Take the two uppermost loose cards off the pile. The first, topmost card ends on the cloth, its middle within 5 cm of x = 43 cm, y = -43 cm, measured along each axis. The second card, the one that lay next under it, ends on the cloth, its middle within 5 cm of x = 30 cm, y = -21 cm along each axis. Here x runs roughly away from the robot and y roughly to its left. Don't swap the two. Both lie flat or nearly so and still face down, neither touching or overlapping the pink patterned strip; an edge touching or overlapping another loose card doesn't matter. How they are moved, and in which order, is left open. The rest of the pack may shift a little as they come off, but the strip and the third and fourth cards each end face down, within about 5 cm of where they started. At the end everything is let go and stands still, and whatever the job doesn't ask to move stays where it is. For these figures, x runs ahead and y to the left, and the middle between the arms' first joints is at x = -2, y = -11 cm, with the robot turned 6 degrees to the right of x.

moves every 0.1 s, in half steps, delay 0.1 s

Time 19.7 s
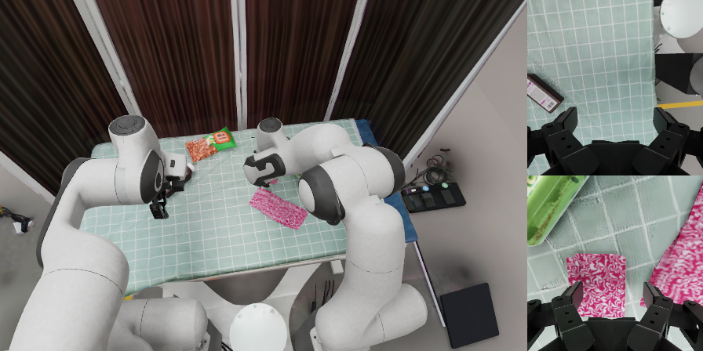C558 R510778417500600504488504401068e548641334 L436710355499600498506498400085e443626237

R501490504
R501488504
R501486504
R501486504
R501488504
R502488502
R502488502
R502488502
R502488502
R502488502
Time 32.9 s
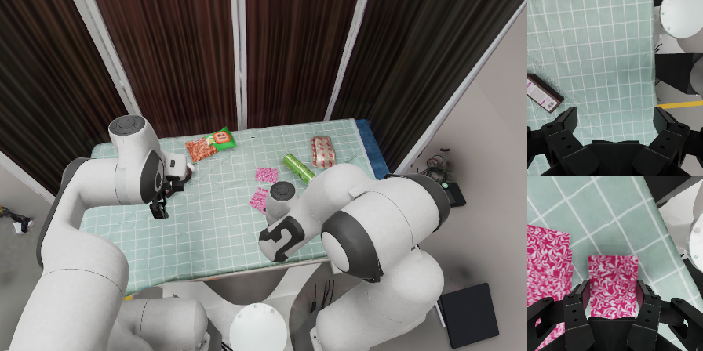C558 R518777357500600501465501406051e553622304 L436710355499600498506498400085e443626237

R487524508
R487518508
R486514510
R486512512
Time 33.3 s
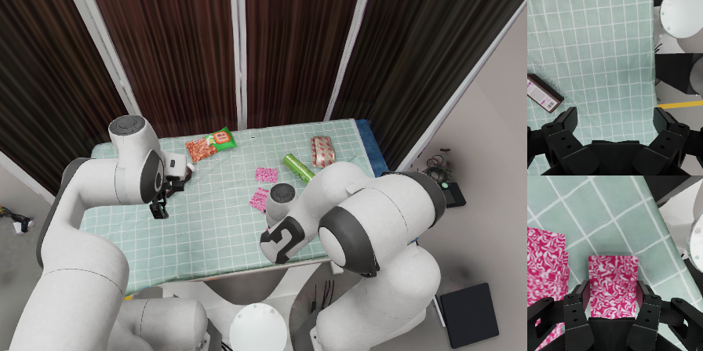C558 R518779356500600501464501407051e552623306 L436710355499600498506498400085e443626237

R486512512
R486512512
R486512512
R486512512
R486512510
R491510509
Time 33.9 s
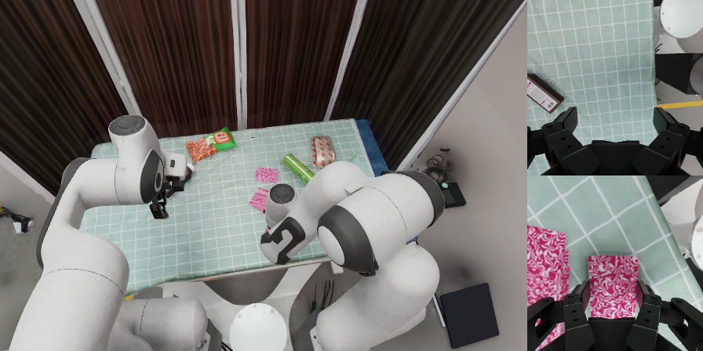C558 R518780357500600502464502407051e552623306 L436710355499600498506498400085e443626237

R493506507
R497504506
R497500504
hold
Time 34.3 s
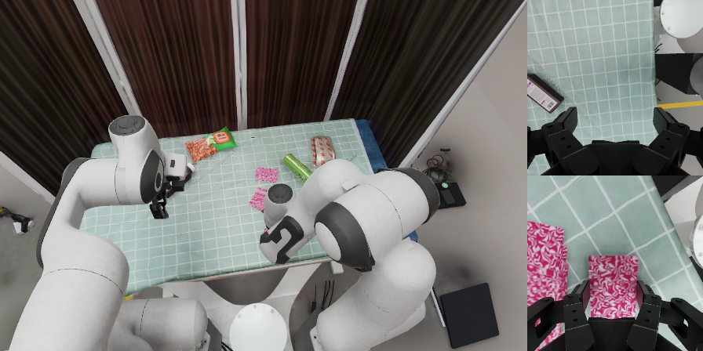C558 R516781357500600501464501407051e551624308 L436710355499600498506498400085e443626237

hold
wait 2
R500498502500502500517
R500498502500502500517
R500498502500500500517
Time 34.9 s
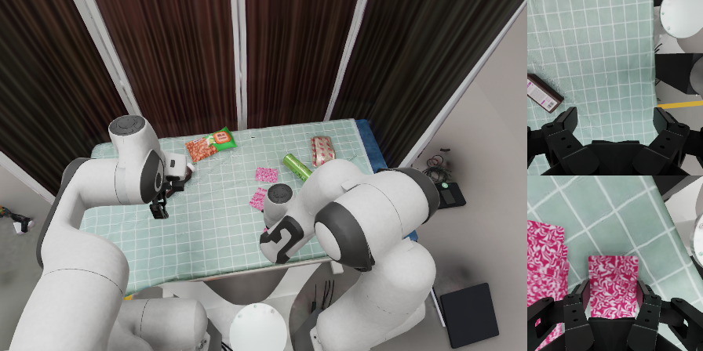C558 R516781358500600502464502407051e551624308 L436710355499600498506498400085e443626237

R500496500500500500511
R502474500
R502454500
R502420498
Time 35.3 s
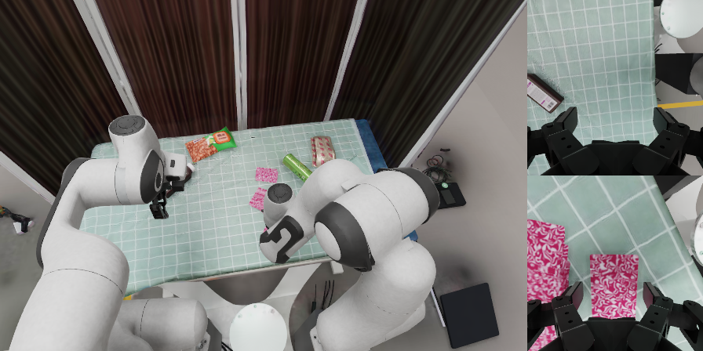C558 R516781358500600502463502407068e551624307 L436710355499600498506498400085e443626237

R507390497
R509374495
R513368492
R514402486
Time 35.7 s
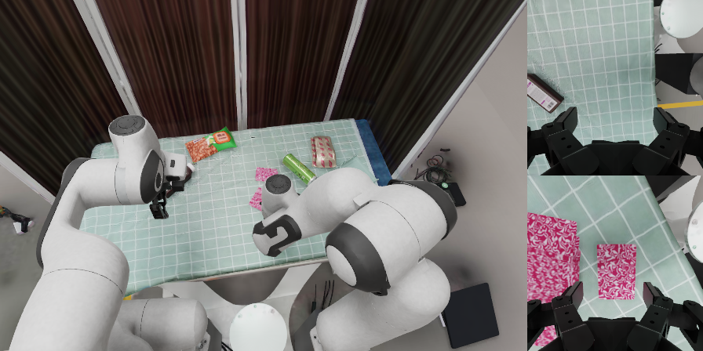C558 R514771359500600502462501407068e554621299 L436710355499600498506498400085e443626237

R513440482
R512472478
R510494473
R510500475494498499500
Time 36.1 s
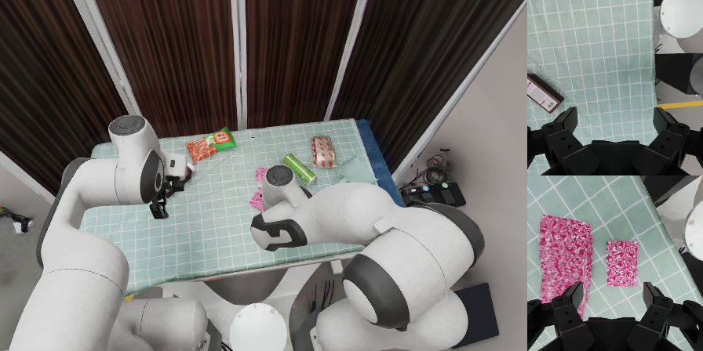C558 R515759361501600504462504407068e558618286 L436710355499600498506498400085e443626237

R508498477494498501500
R505496479
R505496479
R505496479
R507496479
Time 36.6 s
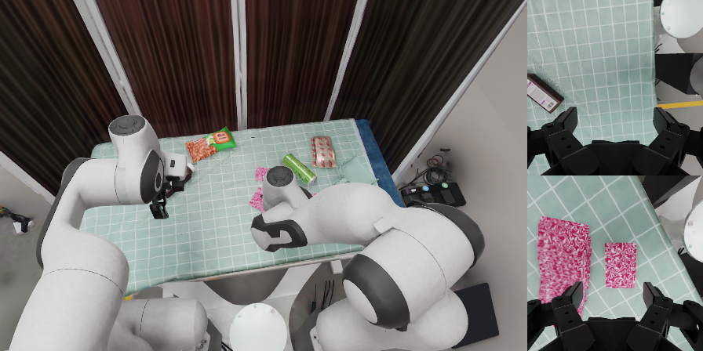C558 R515760360501600503462503407068e558618286 L436710355499600498506498400085e443626237

R507494483
R508492489
R507490493
R507490495
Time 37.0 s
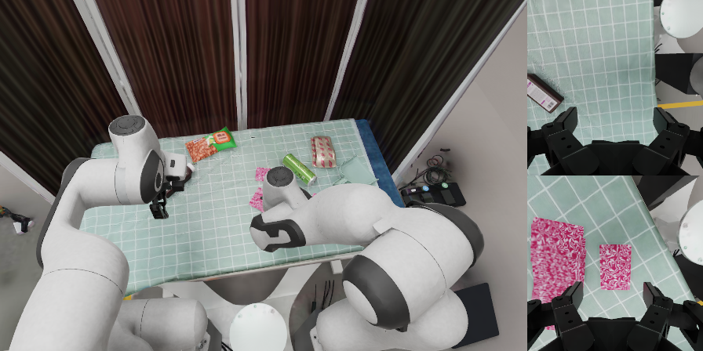C558 R515760358501600501463501407068e558618286 L436710355499600498506498400085e443626237

R507490495
R507492495
R507494497
R507494497
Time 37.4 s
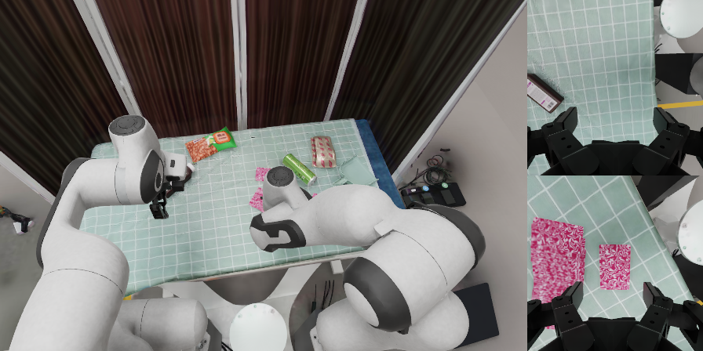C558 R515760358500600501463501407068e558618285 L436710355499600498506498400085e443626237

R507494497
R507494497
R507494497
R507494497
R507494497
R506496499
R504496499
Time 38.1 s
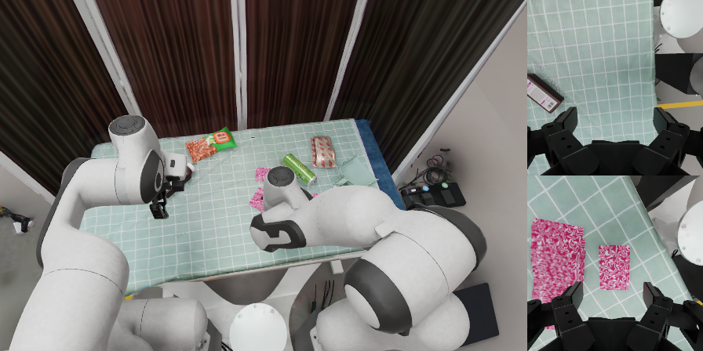C558 R516759358500600501463501407068e559618284 L436710355499600498506498400085e443626237

hold
hold
hold
hold
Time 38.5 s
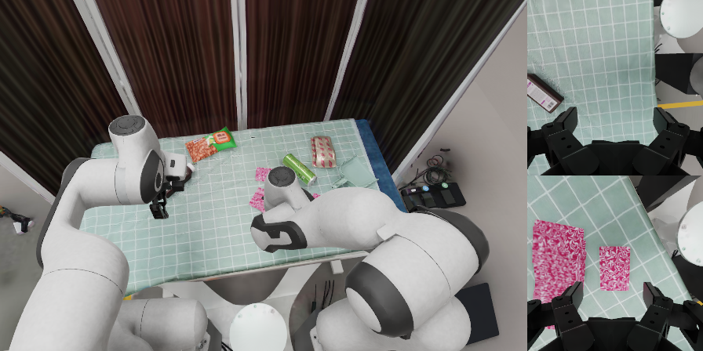C558 R516759358500600501463501407068e559618283 L436710355499600498506498400085e443626237

hold
hold
hold
hold
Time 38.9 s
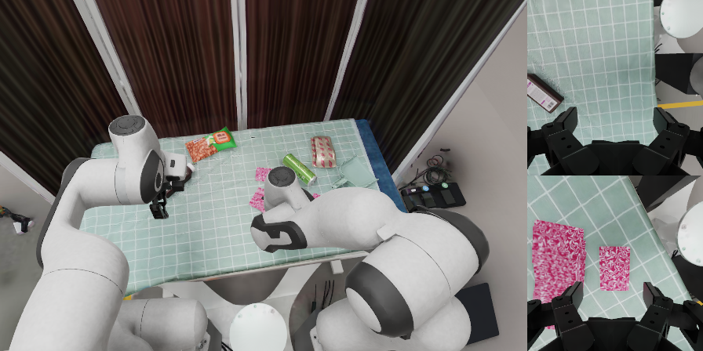C558 R516759358500600501463501407068e559618283 L436710355499600498506498400085e443626237

hold
hold
hold
hold
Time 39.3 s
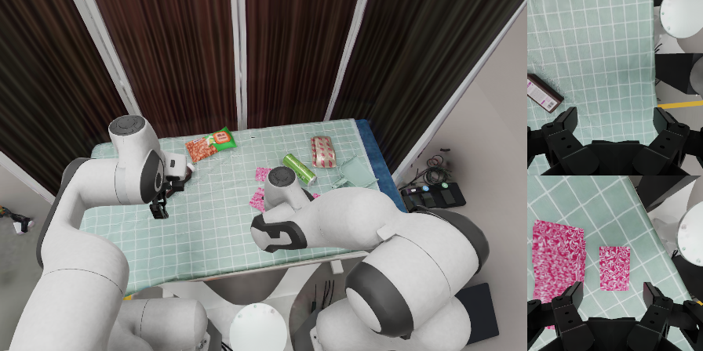C558 R516759358500600501463501407068e559618283 L436710355499600498506498400085e443626237

hold
hold
hold
hold
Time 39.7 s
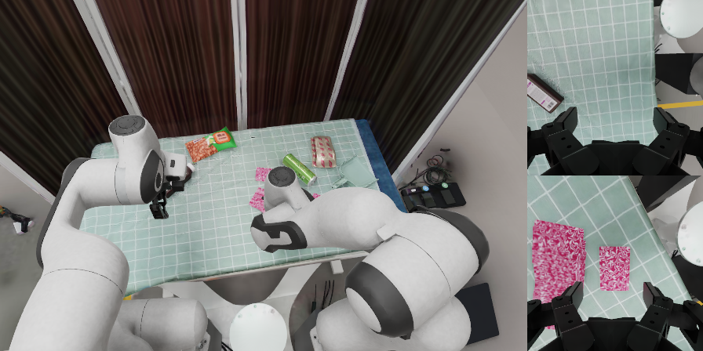C558 R516759358500600501463501407068e559618283 L436710355499600498506498400085e443626237

done
